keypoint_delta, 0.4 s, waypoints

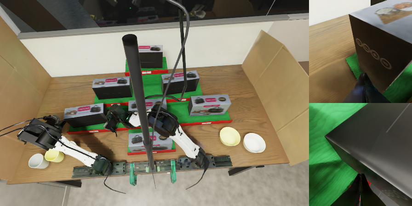R -326 896 505, -72 50 48, -59 -80 -6, 0. L -596 892 449, 40 39 83, 89 8 -46, 0. Camera 972, -2 84 54, 100 3 0

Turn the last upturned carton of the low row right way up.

R498491491487495488489494487 L513502506509500496510501497
